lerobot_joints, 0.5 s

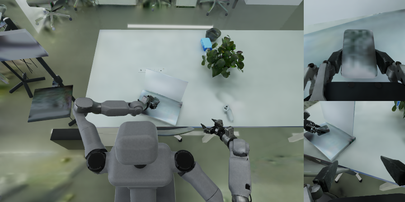R joints -150 52 113 123 62 -21 -42, 299 -447 219, 75 31 -59, 39 -92 1, 88. L joints 152 65 -96 -101 -105 13 -33, 544 -88 52, 53 -47 -70, -66 -75 0, 60. Camera -141 -45 1325, 48 -1 -88, -1 -100 1
{"right_j1.pos": -149.9, "right_j2.pos": 51.6, "right_j3.pos": 113.5, "right_j4.pos": 123.1, "right_j5.pos": 62.3, "right_j6.pos": -21.0, "right_j7.pos": -42.4, "right_grip.pos": 100, "left_j1.pos": 152.5, "left_j2.pos": 65.0, "left_j3.pos": -95.8, "left_j4.pos": -100.7, "left_j5.pos": -104.7, "left_j6.pos": 13.1, "left_j7.pos": -32.6, "left_grip.pos": 68}

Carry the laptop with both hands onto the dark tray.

{"right_j1.pos": -149.9, "right_j2.pos": 51.6, "right_j3.pos": 113.5, "right_j4.pos": 123.1, "right_j5.pos": 62.3, "right_j6.pos": -21.0, "right_j7.pos": -42.4, "right_grip.pos": 100, "left_j1.pos": 151.8, "left_j2.pos": 66.0, "left_j3.pos": -93.6, "left_j4.pos": -99.9, "left_j5.pos": -105.2, "left_j6.pos": 11.1, "left_j7.pos": -31.7, "left_grip.pos": 93}
